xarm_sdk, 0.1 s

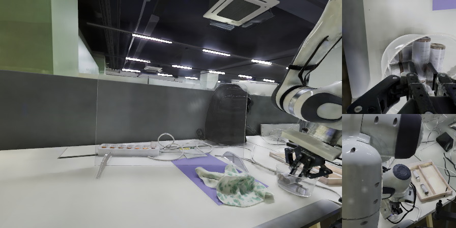R 320 -317 50, 28 -1 -96, 96 -3 28, 21. Camera 51 318 308, 91 -39 -11, -39 -92 6
arm.set_servo_cartesian([320.3, -317.4, 50.0, 164.0, 0.2, 88.2])
arm.set_gripper_position(206)

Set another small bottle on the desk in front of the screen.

arm.set_servo_cartesian([319.8, -316.4, 58.1, 164.0, 0.2, 88.2])
arm.set_gripper_position(4)
